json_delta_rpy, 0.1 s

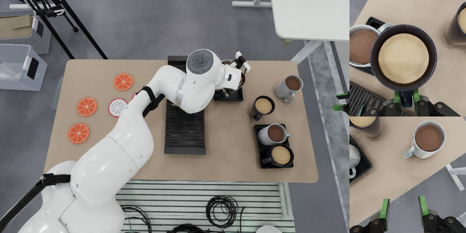R 553 -592 198, 19 34 -92, 87 -50 0, 42. L 644 -183 131, 22 -39 -89, -87 -49 0, 16. Camera 294 2 855, 29 2 -96, 1 -100 -2

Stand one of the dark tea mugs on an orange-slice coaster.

{"left": {"position": {"x": 0.0, "y": 0.0, "z": 0.4}, "grip": 0.00}}
